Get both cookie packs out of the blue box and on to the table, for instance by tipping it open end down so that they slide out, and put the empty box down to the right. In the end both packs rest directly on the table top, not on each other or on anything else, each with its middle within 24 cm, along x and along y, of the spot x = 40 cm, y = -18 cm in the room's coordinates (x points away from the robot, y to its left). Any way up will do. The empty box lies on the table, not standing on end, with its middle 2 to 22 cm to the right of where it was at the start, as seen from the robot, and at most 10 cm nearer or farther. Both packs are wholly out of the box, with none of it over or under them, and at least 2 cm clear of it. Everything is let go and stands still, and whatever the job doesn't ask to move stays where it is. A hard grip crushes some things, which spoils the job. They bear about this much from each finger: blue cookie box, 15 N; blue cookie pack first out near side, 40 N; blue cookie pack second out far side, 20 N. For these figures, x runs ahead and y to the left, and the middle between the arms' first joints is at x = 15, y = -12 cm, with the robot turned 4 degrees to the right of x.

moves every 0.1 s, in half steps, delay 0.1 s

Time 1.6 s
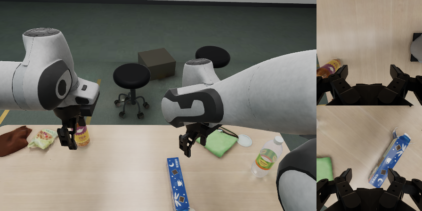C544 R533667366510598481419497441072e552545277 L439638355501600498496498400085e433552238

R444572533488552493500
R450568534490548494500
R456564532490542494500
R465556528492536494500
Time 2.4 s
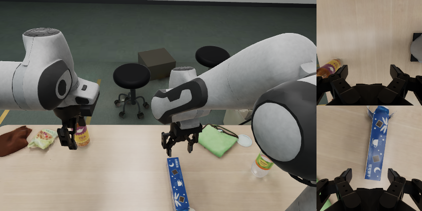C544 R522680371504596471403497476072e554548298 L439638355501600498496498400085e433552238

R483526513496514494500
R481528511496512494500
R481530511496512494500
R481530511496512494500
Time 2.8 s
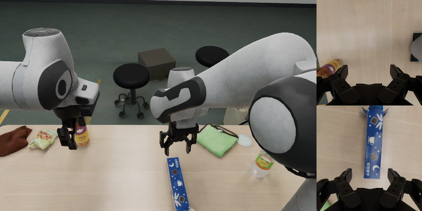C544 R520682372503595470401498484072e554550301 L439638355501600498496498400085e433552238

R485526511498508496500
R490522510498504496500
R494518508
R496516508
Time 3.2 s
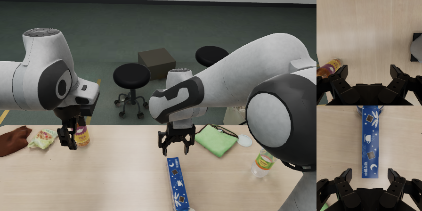C544 R519683372503595469401498486072e554550303 L439638355501600498496498400085e433552238

R496514506
R496514506
R496514506
R498510504
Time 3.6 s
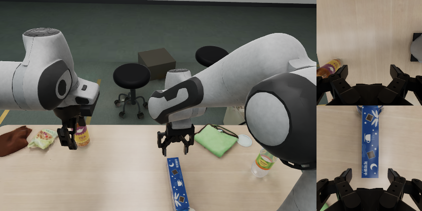C544 R518684373504595469401500486072e554551304 L439638355501600498496498400085e433552238

R500506504
R504502504
R504498502
R502496500
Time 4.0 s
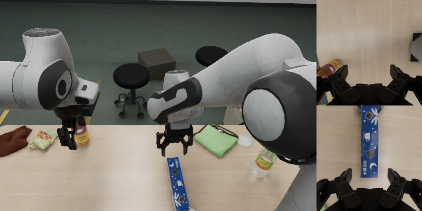C544 R518685374504595468401500486072e554552306 L439638355501600498496498400085e433552238

R500496498
R500496496
R500496496
R502496498
R502496498
R502496498
R502496498
R507514472
R510530448
R511540432500502500500
R511554428
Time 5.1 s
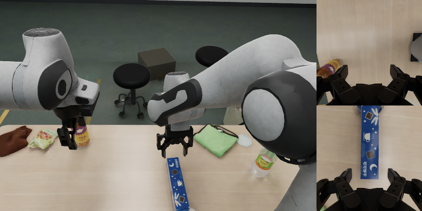C544 R518689370505595468401500486072e554552306 L439638355501600498496498400085e433552238

R509554436
R506542452
R506538464
R503536474
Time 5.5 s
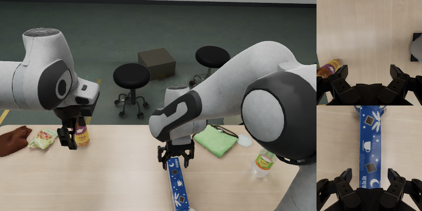C544 R519695363505595468401500486072e553552306 L439638355501600498496498400085e433552238

R503536480
R503536482
R501536484
R501536486
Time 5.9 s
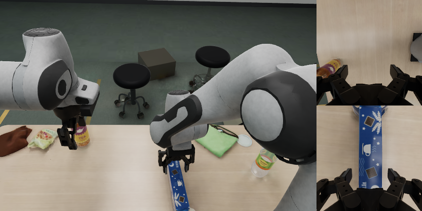C544 R520699361504595469401500487072e553552307 L439638355501600498496498400085e433552238

R501536488
R501536488e489510518
R501534488e487510515
R501526488
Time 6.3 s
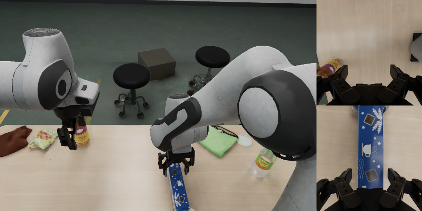C544 R520702361505595469401501487072e553553308 L439638355501600498496498400085e433552238

R497520488
R496514490
R498512490
R498512492
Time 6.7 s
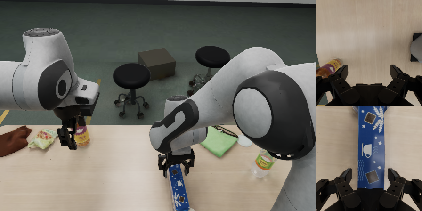C544 R520703361506595469401501486072e552554309 L439638355501600498496498400085e433552238

R498512490
R496512492
R496510492
R494506496
R494502498
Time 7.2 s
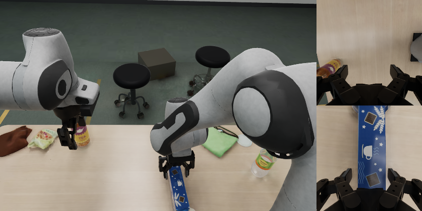C544 R521704359505595469401501487072e552554310 L439638355501600498496498400085e433552238

R496498500
R498496502
R498496502
R500496502
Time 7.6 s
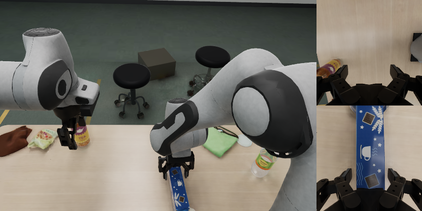C544 R520704359504595468401500488072e552554310 L439638355501600498496498400085e433552238

R500496502
R500496502
R500496502
R500496502
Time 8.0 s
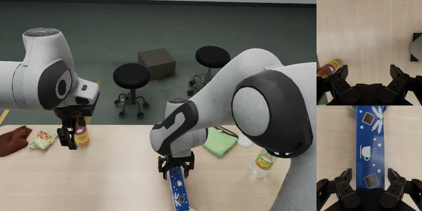C544 R520704359504595468401500487072e552554310 L439638355501600498496498400085e433552238

R500496502
R500496502502500500477
R500496502502500500477
R500496502500500500478
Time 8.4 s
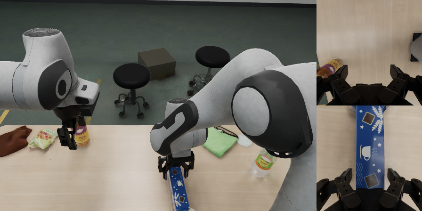C544 R520704359504595469401500487052e552554310 L439638355501600498496498400085e433552238

R500496500500500500493
hold
hold
hold
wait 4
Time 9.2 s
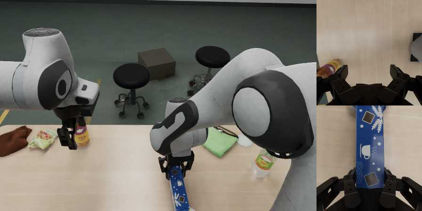C544 R520704360504595469401500487049e551554310 L439638355501600498496498400085e433552238

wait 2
R488500495500504500500
R476500497500510500500
R466500496500512498500
R464500498500514498500
R464502500500514498500
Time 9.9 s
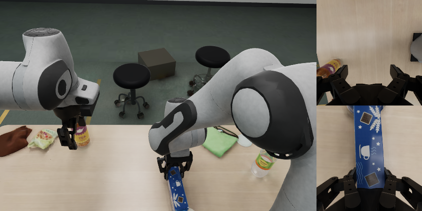C544 R517704359502595469400499491049e551554310 L439638355501600498496498400085e433552238

R472502503500512498500
R476504503500510498500e484504505
R476504503500510498500e482506505
R474506505500512498500
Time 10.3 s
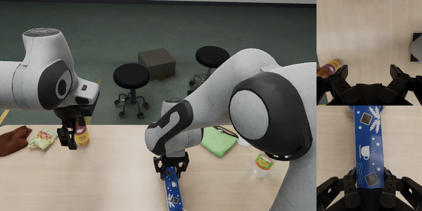C544 R514703358501595469400499494049e549554309 L439638355501600498496498400085e433552238

R474504505500512498500
R480506505500510498500
R488506505500508498500
R494508506500508498500
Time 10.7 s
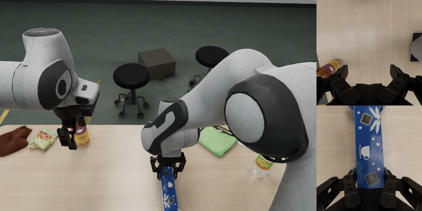C544 R511703358500595469400499496049e548554309 L439638355501600498496498400085e433552238

R496508506500508498500
R496508506500506498500
R496508506500506498500
R496508506
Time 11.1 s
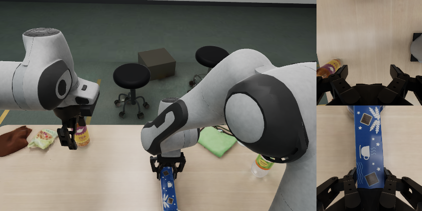C544 R511703358500595469400499498049e548554309 L439638355501600498496498400085e433552238

R496508506
R496508506
R498508504
R498508504
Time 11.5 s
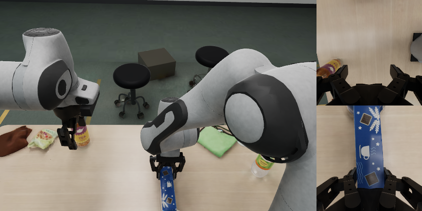C544 R511703359500595469400500499049e548554309 L439638355501600498496498400085e433552238

R500508502
R500506502
R500504502
R502502500
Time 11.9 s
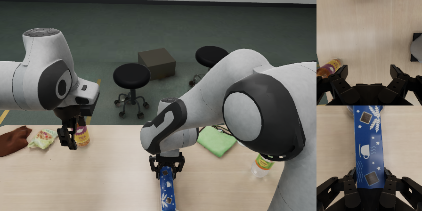C544 R510704359500595468400500499049e548555310 L439638355501600498496498400085e433552238

hold
hold
R504500500501500514500
R506498500501500530500
R508496498500500544500
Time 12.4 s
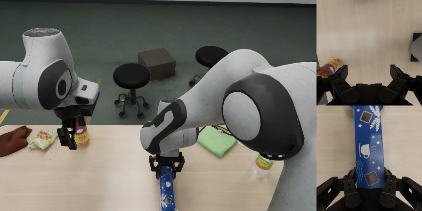C544 R509704360493594468400492500049e549555311 L439638355501600498496498400085e433552238

R514496495500500552500
R514494493501500554500
R510494492503498554500
R504494490505498554500
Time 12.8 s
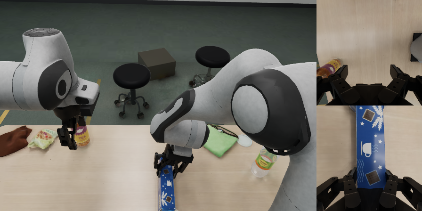C544 R510704360471590467405469501049e553555312 L439638355501600498496498400085e433552238

R498496490503498554500
R489498487501498554500
R481500487501498556500
R471502487499498558500
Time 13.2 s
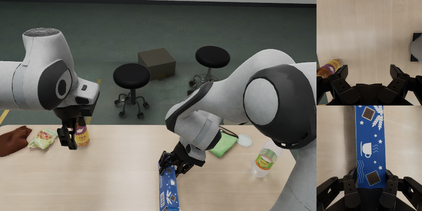C544 R511702361449580469415447500049e559556314 L439638355501600498496498400085e433552238

R463504486499498560500
R458500490499498562500
R456496496499498562500
R500500500500500500500
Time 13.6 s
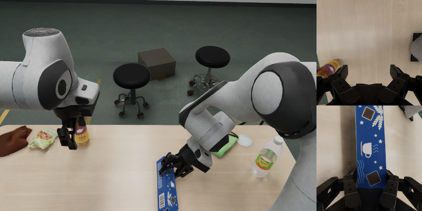C544 R509703359435569468428431500049e564559318 L439638355501600498496498400085e433552238

R500500500500500500500
R518502505500502494500
R518502503502500494500
R506500504504500510500
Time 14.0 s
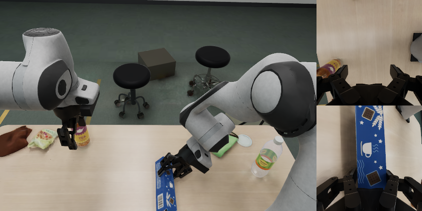C544 R508703359433567467429429501049e565560320 L439638355501600498496498400085e433552238

R494498508505500526500
R484494507506500542500
R474490507505502554500
R472482509503504560500
R469474511503504562500
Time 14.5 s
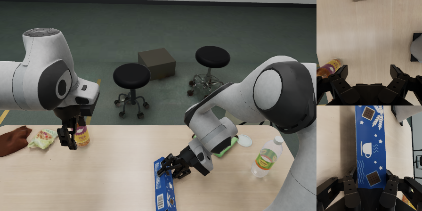C544 R506702358421551467446416499049e571565324 L439638355501600498496498400085e433552238

R469458513503504562500
R469444517505504564500
R475426517513504563500
R479414515519504561500
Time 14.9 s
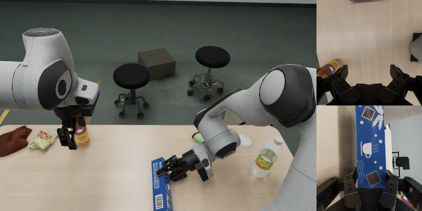C544 R503699357411531466467406499049e577570329 L439638355501600498496498400085e433552238

R485412511530502553500
R490410506538500548500
R494416500546498540500
R496422492552498534500
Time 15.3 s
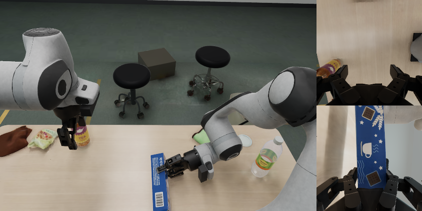C544 R502690357407515467491402482049e583573329 L439638355501600498496498400085e433552238

R497426482555498527500
R499426470557500521500
R502426460555500513500
R504426452556502509500e456406410
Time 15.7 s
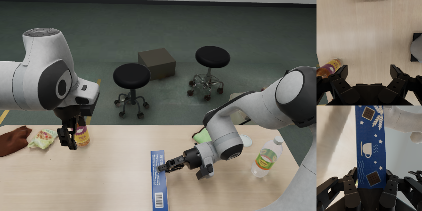C544 R501685355406513469502410457049e583569326 L439638355501600498496498400085e433552238

R505438470540502502500
R506450490526502499500
R503458524516502501500
R500464552512504503500
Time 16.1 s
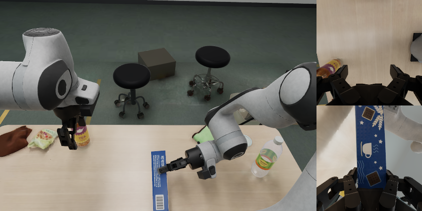C544 R502681355406518470501415447049e581565322 L439638355501600498496498400085e433552238

R497468574508504504500
R494470590506502504500
R491472600502502506500
R489474602500500506500
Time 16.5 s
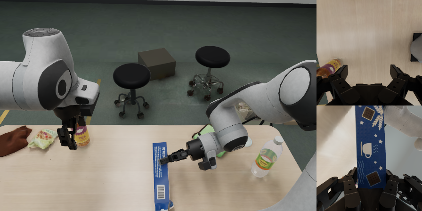C544 R503679366406520473499417444049e581565323 L439638355501600498496498400085e433552238

R491474600500498508500
R494474590500496508500
R499474574500494508500
R501472560500494506500
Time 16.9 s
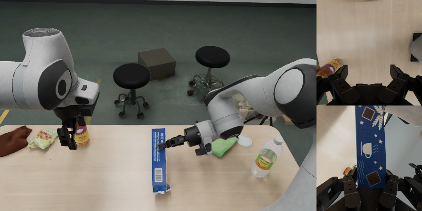C544 R501678380405519474498417445049e582570327 L439638355501600498496498400085e433552238

R502472548500494506500
R502472538500494504500
R503472530500494504500
R503472522502492504500
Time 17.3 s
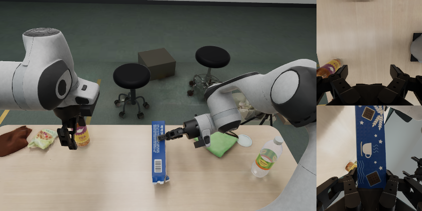C544 R501677387405518475499416445049e582573330 L439638355501600498496498400085e433552238

R503474518502492504500
R503474516502492504500
R503474516500494504500
R503474516500494504500
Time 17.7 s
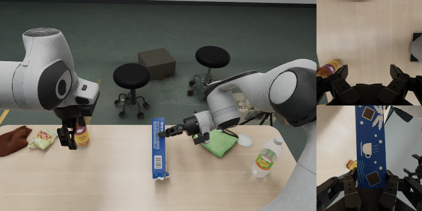C544 R501676391405518475499417445049e582574331 L439638355501600498496498400085e433552238

R503474512500494502500
R504474506502492502500
R502476502502492502500
R502476498502492504500
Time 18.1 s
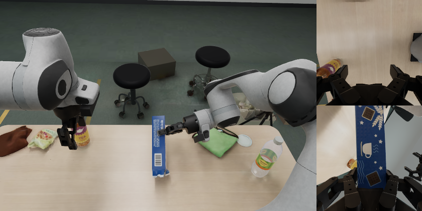C544 R501676392405518475499416445049e582575331 L439638355501600498496498400085e433552238

R502476498502494504500
R504476496502494504500
R504480498
R504484500
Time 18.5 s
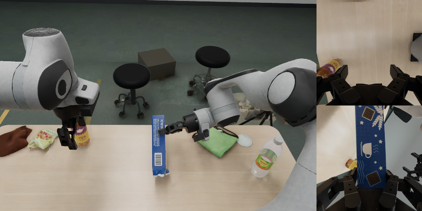C544 R501675392405517473501417445049e582575331 L439638355501600498496498400085e433552238

R504490500
R502494498
R502496496
R502496496
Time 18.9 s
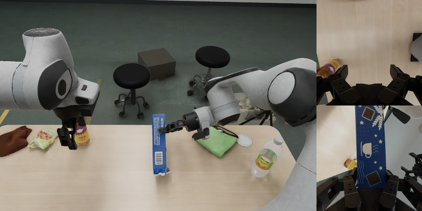C544 R501674393405516472502417444049e582575331 L439638355501600498496498400085e433552238

R502496496
R502496496
R502496496
R500498496
R500498496
R498498496
R498498496
R500498494
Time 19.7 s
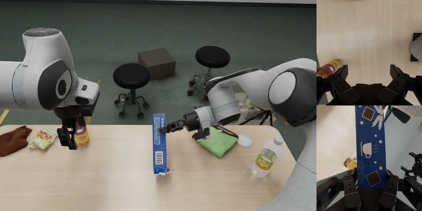C544 R501673393405516472502417444049e583575331 L439638355501600498496498400085e433552238

R500500494
R500500496
hold
hold
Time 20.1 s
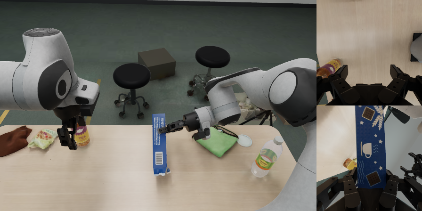C544 R501673392405516472502417445049e583574331 L439638355501600498496498400085e433552238

hold
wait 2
R499502472
R501504442
R502502424
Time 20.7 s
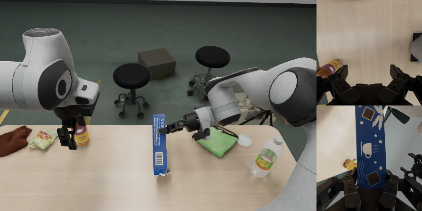C544 R501673389406516471502416446049e582573330 L439638355501600498496498400085e433552238

R502502410
R500498406
R500496416506504500500
R498494418506506500500
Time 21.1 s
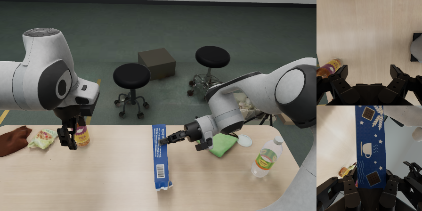C544 R502674375407517468503416447049e582568325 L439638355501600498496498400085e433552238

R496492420508508500500
R495492442508508502500
R495492446508508502500
R494492452508510502500
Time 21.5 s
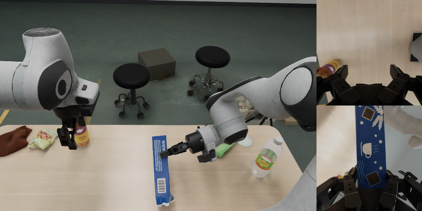C544 R502674362407517468503416446049e580563319 L439638355501600498496498400085e433552238

R494488452514510503500
R494486448518508503500
R494486466518508501500
R493482472520508501500
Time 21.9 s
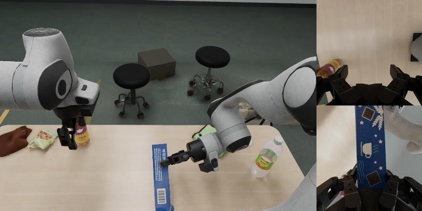C544 R502673353407518469504418443049e577558314 L439638355501600498496498400085e433552238

R493480478524508501500
R493478480524508503500
R495482486522508503500
R494482490522508503500
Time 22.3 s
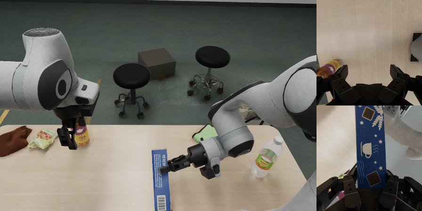C544 R502672348407521470503423436049e574554309 L439638355501600498496498400085e433552238

R494480494520508503500
R494480498520508505500
R492478498520506505500
R492478498522506505500
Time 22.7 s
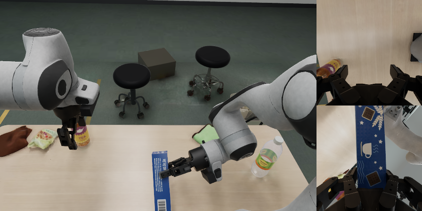C544 R503671344407524472502427431049e570552304 L439638355501600498496498400085e433552238

R492476498520506507500
R492476504516506507500
R492478508512506507500
R491480514510506506500
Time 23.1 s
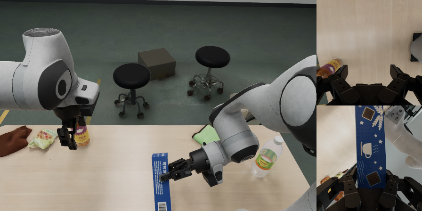C544 R503670342407526473502431428049e568550301 L439638355501600498496498400085e433552238

R491482518510508508500
R489482518508508508500
R489482518508508508500
R491484514506504506500
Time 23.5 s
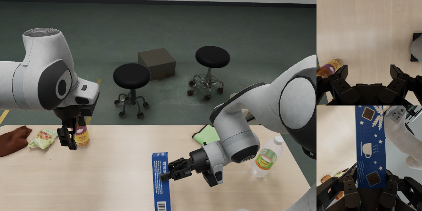C544 R502669343406525475502433426049e567549300 L439638355501600498496498400085e433552238

R496490508504502504500
R498494504
hold
hold
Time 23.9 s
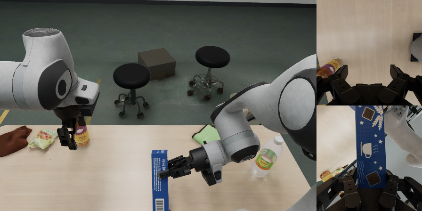C544 R502668344406523477502434425049e566549300 L439638355501600498496498400085e433552238

hold
hold
hold
hold
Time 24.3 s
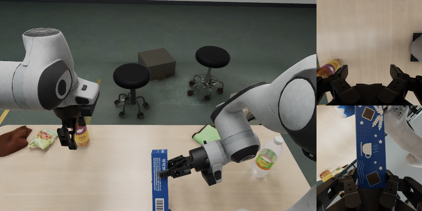C544 R502668344406523477502434425049e566549299 L439638355501600498496498400085e433552238

hold
hold
hold
hold
